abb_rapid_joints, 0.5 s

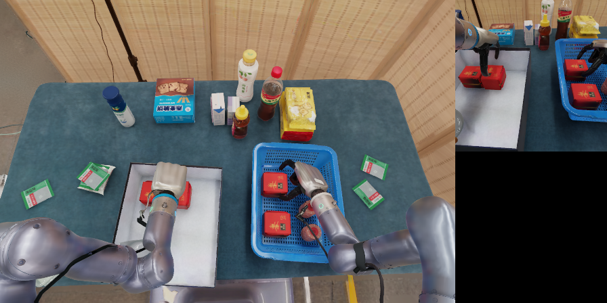R joints 55 -80 -10 -98 -28 69 7, 428 -235 55, 16 75 -64, 98 -20 1, 86, tips -25 75 131, -35 146 135, -34 80 85, -48 80 71, -62 79 58. L joints -98 -88 -1 -102 -19 70 49, 430 81 93, -3 2 -100, 97 -25 -3, 83, tips -5 74 136, 7 145 142, 19 78 94, 34 77 79, 51 79 68. Camera 199 -22 831, 41 -7 -91, -12 -99 2
T_ROB_R: MoveAbsJ [54.7,-79.6,-9.7,-97.9,-28.4,68.7,7.2], vmax, fine, tool0;
T_ROB_R: g_MoveTo 86.2;
T_ROB_R: Set_thumb [-24.5,74.6,131.1];
T_ROB_R: Set_index [-35.0,145.8,135.1];
T_ROB_R: Set_middle [-34.5,80.2,85.3];
T_ROB_R: Set_ring [-48.3,80.1,71.0];
T_ROB_R: Set_little [-61.5,79.2,57.6];
T_ROB_L: MoveAbsJ [-98.3,-87.7,-0.7,-102.3,-18.6,70.0,49.4], vmax, fine, tool0;
T_ROB_L: g_MoveTo 83.3;
T_ROB_L: Set_thumb [-5.3,74.2,135.6];
T_ROB_L: Set_index [7.3,144.9,142.0];
T_ROB_L: Set_middle [19.2,78.1,94.4];
T_ROB_L: Set_ring [34.2,77.2,78.9];
T_ROB_L: Set_little [50.9,78.9,68.4];

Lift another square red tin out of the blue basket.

T_ROB_R: MoveAbsJ [54.3,-80.7,-9.7,-96.6,-28.7,68.4,7.4], vmax, fine, tool0;
T_ROB_R: g_MoveTo 84.7;
T_ROB_R: Set_thumb [-24.5,74.8,131.0];
T_ROB_R: Set_index [-35.1,145.4,135.1];
T_ROB_L: MoveAbsJ [-100.0,-83.6,-2.3,-106.0,-20.9,69.7,50.5], vmax, fine, tool0;
T_ROB_L: g_MoveTo 89.2;
T_ROB_L: Set_thumb [-5.3,74.4,135.5];
